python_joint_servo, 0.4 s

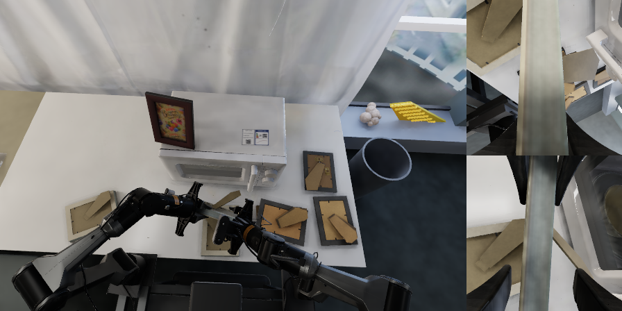R joints 66 66 -43 -24 35 2, 161 -31 207, 45 47 -76, 89 -26 37, 52. L joints -32 70 -50 -33 50 -87, 175 50 216, 12 -62 -77, 89 -28 36, 20. Camera 4 -38 992, 43 1 -90, 7 -100 2
right.servo_j([1.157, 1.152, -0.757, -0.425, 0.616, 0.036])
right.gripper.move(0.052)
left.servo_j([-0.566, 1.226, -0.875, -0.578, 0.869, -1.522])
left.gripper.move(0.020)

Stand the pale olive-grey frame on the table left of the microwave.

right.servo_j([1.189, 1.079, -0.791, -0.398, 0.757, 0.027])
right.gripper.move(0.053)
left.servo_j([-0.562, 1.220, -0.875, -0.576, 0.864, -1.525])
left.gripper.move(0.000)
